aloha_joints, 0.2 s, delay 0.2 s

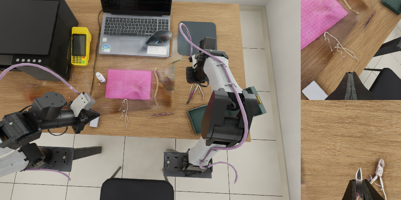R joints -4 114 78 -51 -1 -9, 374 -333 50, 7 1 -100, 8 -100 -1, 8. L joints -45 60 41 -29 18 -11, 172 67 170, 23 -66 -72, -70 -62 35, 0. Camera 89 -142 808, 23 1 -97, 4 -100 0
[-0.787, 1.052, 0.711, -0.513, 0.307, -0.190, 0.00, -0.068, 1.981, 1.359, -0.887, -0.017, -0.151, 0.09]

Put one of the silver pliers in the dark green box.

[-0.787, 1.052, 0.711, -0.513, 0.307, -0.190, 0.00, -0.180, 1.688, 1.115, -0.927, 0.027, 0.318, 0.02]
